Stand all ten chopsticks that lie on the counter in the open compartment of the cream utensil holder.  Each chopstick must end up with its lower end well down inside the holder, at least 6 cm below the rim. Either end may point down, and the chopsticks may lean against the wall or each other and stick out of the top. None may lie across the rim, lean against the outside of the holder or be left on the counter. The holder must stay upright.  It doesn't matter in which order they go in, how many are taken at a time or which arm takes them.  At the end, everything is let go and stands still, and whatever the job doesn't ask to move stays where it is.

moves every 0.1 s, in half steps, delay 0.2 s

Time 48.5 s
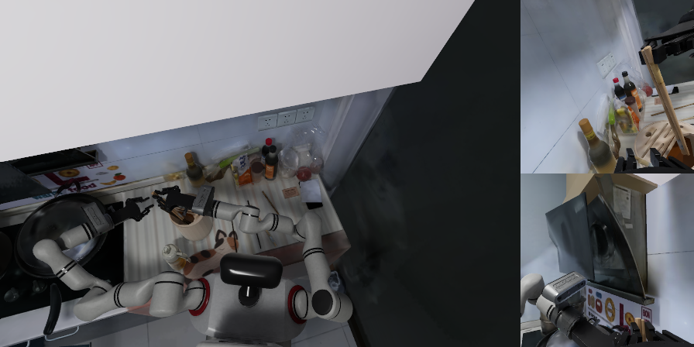C559 R417716352403500523523497597011e549733328 L403739358567536565555535424025e381734274

R524608496
R518586496
R514568500
R508538500
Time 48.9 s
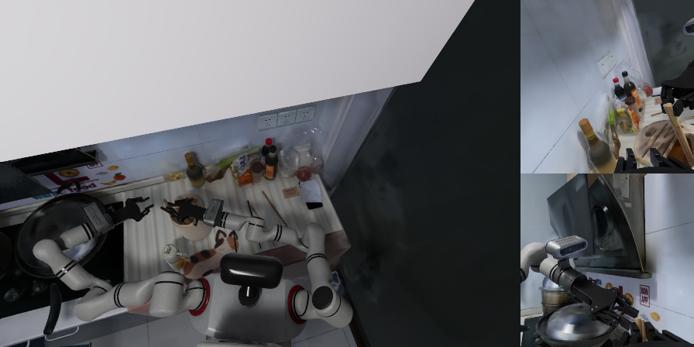C559 R422738352403500523523497597012e555746323 L403739358567536565555535424025e381734274

R504522499
R501506496
R500506497
hold
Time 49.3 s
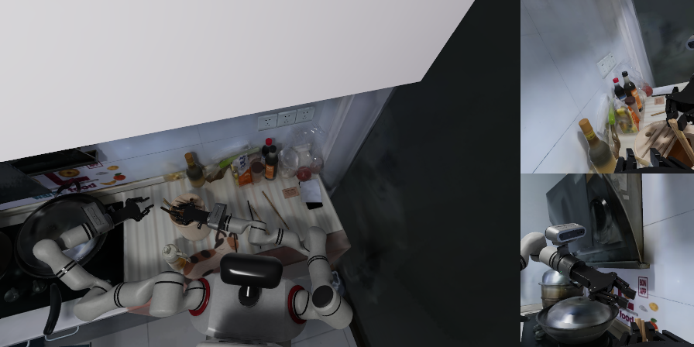C559 R423743352403500523523498597012e557749321 L403739358567536565555535424025e381734274

hold
hold
hold
hold
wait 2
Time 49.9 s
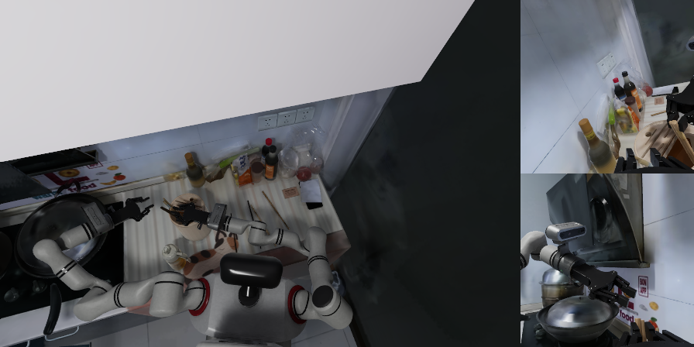C559 R423743352403500523523497597012e557749321 L403739358567536565555535424025e381734274

R500498500501498499515
R500498500501500499515
R516490507500502500511 L509498508501506504500
R527484510499504501500 L518494516503510506500
R561474527500508500500 L541488532504518513500
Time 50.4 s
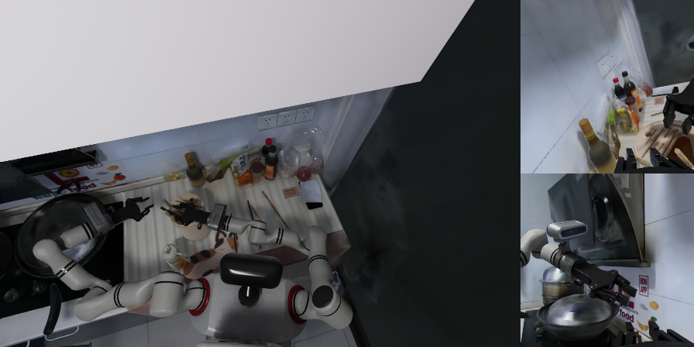C559 R424743351403501523523496597025e558748321 L403739358567536565554535424025e381734275

R586468535500512497500 L558484544504524521500
R610472551500516497500 L576480556504532530500
R622484551500516497500 L585482562506536537500
R632494552501518496500 L592490561506540540500
